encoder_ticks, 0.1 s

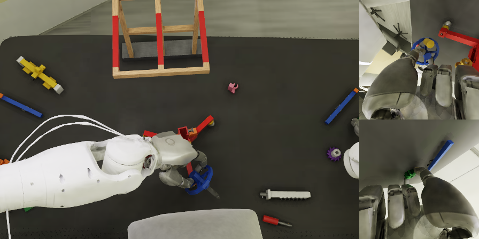R joints 84 -58 -37 72 -34 -43 -28, 520 -491 13, 50 8 -86, -16 99 0, 28, tips -49 -73 197, -47 -109 198, -28 -73 100, -8 -77 94, 10 -85 84. L joints 102 -48 -31 117 -73 2 -8, 324 4 143, -30 -36 -89, 88 -47 -11, 18, tips -46 80 192, -46 106 191, -28 77 99, -7 79 94, 11 85 83. Camera 170 35 1015, 32 1 -95, 2 -100 0
3005,1393,1628,2871,1662,1554,1731,28,-49,-73,197,-47,-109,198,-28,-73,100,-8,-77,94,10,-85,84,3210,1503,1700,3376,1213,2076,1953,18,-46,80,192,-46,106,191,-28,77,99,-7,79,94,11,85,83

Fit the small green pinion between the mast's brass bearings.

3030,1374,1622,2906,1653,1558,1714,0,-49,-73,197,-47,-109,198,-28,-73,99,-8,-77,94,10,-85,84,3209,1499,1699,3376,1217,2076,1953,0,-47,79,192,-46,106,191,-28,77,99,-7,79,94,11,85,83
